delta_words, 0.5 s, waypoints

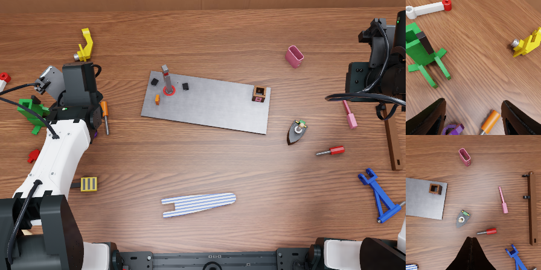R 300 593 313, 0 88 47, 100 1 -2, 0. L -321 776 364, -50 70 51, 63 -11 77, 51. Camera 912, 0 95 33, 100 0 0

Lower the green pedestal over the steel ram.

L left 42 up 18 near 5 tipnear 3 ccw 25 tipleft 2 open 1
